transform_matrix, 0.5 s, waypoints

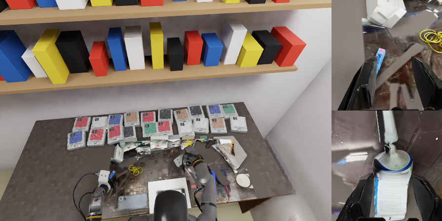R 377 -109 21, 7 -10 -99, 89 46 1, 44. L 258 342 71, 81 -7 -58, -8 -100 1, 38. Camera -84 19 1079, 64 2 -77, 3 -100 0
right matrix: -0.459 0.886 0.069 0.377 0.880 0.464 -0.104 -0.109 -0.124 0.013 -0.992 0.021; gripper: 0.044
left matrix: 0.578 -0.084 0.811 0.258 -0.041 -0.996 -0.074 0.342 0.815 0.010 -0.580 0.071; gripper: 0.038

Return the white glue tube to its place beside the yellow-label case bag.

right matrix: -0.457 0.886 0.073 0.376 0.879 0.463 -0.113 -0.112 -0.134 0.013 -0.991 0.019; gripper: 0.064
left matrix: 0.578 -0.084 0.811 0.258 -0.040 -0.996 -0.074 0.342 0.815 0.010 -0.580 0.071
